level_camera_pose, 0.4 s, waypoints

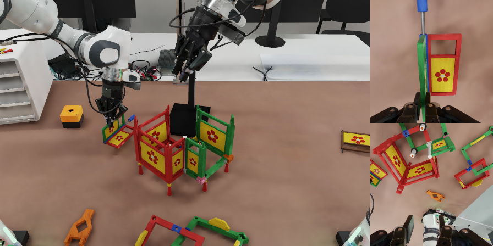R -11 395 767, -45 86 -24, 46 0 -89, 38. L -275 708 965, -17 96 -21, 89 6 -45, 7. Camera 817, 0 59 81, 100 -1 0
R497599442455586476546500411038 L431677491483596479589506455007

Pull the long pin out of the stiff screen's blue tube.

R497599442455586476546500411037 L431641475473595486579513441000
